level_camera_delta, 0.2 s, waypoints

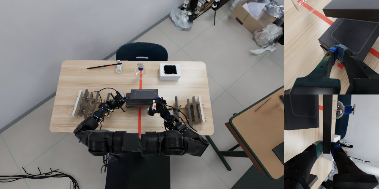R 85 1050 337, -32 45 84, -2 -89 46, 13. L -121 1116 360, 66 56 51, 61 0 -79, 0. Camera 1210, -1 94 33, 100 1 0

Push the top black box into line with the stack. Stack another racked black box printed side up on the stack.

R500506502501500500487 L500500500
